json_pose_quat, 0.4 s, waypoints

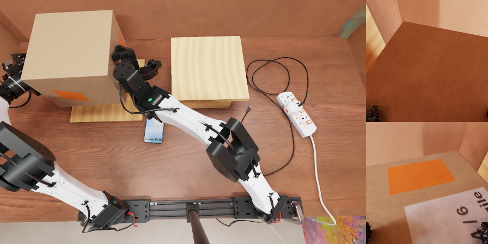R 488 221 208, 86 43 -28, -30 -3 -95, 93. L 479 481 200, 80 -53 -28, 32 -1 95, 93. Camera 65 30 784, 32 -1 -95, -3 -100 0
{"right": {"position": [0.488, 0.221, 0.208], "rotation": [0.526, -0.656, 0.457, -0.289], "gripper": 0.093}, "left": {"position": [0.479, 0.481, 0.200], "rotation": [0.550, 0.669, 0.438, 0.240], "gripper": 0.093}}

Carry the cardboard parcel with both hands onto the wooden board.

{"right": {"position": [0.479, 0.250, 0.162], "rotation": [0.549, -0.656, 0.431, -0.287]}, "left": {"position": [0.473, 0.464, 0.143], "rotation": [0.598, 0.667, 0.388, 0.217]}}
